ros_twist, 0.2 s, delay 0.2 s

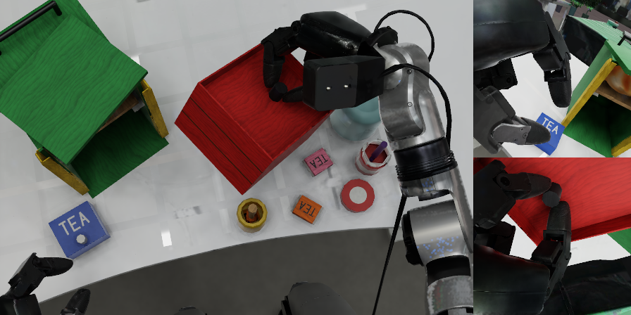R 376 -64 205, -33 62 -71, 85 52 6, 17, tips -8 75 127, -4 100 126, -47 46 60. L 199 232 178, 46 -49 -74, -88 -31 -35, 28, tips 2 -66 128, 2 -100 134, -43 -44 60. Camera 124 45 951, 23 -5 -97, -20 -98 0

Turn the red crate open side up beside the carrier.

right_twist: {linear: {x: -0.052, y: 0.007, z: 0.016}, angular: {x: 0.89, y: 0.85, z: 0.15}}
right_gripper: {position: 0.000}
right_thumb: {thumb_x: 0.000, thumb_y: 0.000, thumb_z: 0.000}
right_index: {index_x: 0.000, index_y: 0.000, index_z: 0.000}
right_middle: {middle_x: 0.000, middle_y: 0.000, middle_z: 0.000}
left_twist: {linear: {x: 0.052, y: -0.139, z: 0.118}, angular: {x: 0.03, y: -0.64, z: -0.93}}
left_gripper: {position: 0.034}
left_thumb: {thumb_x: 0.000, thumb_y: 0.000, thumb_z: 0.000}
left_index: {index_x: 0.000, index_y: 0.000, index_z: 0.000}
left_middle: {middle_x: 0.000, middle_y: 0.000, middle_z: 0.000}
